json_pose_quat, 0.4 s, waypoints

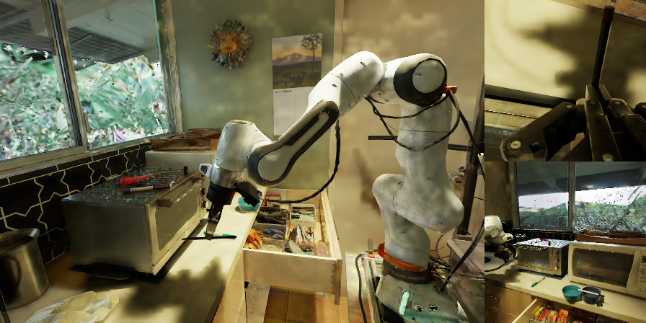R 542 205 148, 30 11 -95, -36 93 0, 7. Camera 203 765 517, 36 -90 -23, -93 -36 -4
{"arm": {"position": [0.542, 0.205, 0.148], "rotation": [0.159, -0.182, 0.970, 0.029], "gripper": 0.007}}

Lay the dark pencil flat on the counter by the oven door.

{"arm": {"position": [0.585, 0.205, 0.069], "rotation": [0.160, -0.187, 0.969, 0.034], "gripper": 0.000}}
